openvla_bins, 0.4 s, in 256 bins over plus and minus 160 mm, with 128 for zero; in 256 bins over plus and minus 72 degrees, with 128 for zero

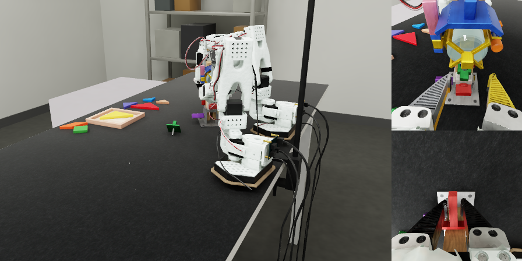R 44 -97 1060, -1 94 34, 99 -4 14, 9. L 50 -91 956, -14 2 99, 99 -4 14, 37. Camera 340, 0 -94 -35

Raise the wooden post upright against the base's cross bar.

128 131 129 128 128 128 0 128 128 128 128 128 128 88
